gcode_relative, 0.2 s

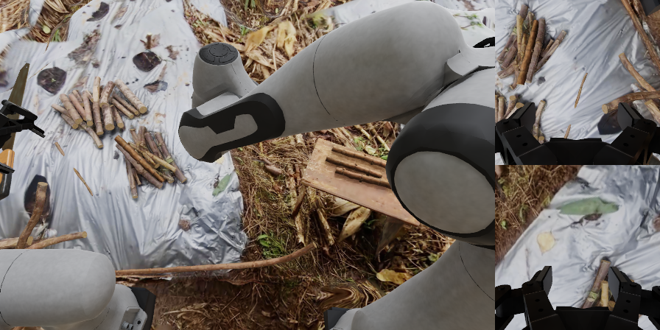R 406 116 172, 7 18 -98, -90 43 2, 58. L 262 467 309, 21 -11 -97, -86 45 -24, 85. Camera -65 -34 833, 54 5 -84, 9 -100 0

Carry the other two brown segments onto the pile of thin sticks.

T1 G91 G1 X0.3 Y-21.3 Z0.4 A-0.5 B0.4 C0.5 S58.6
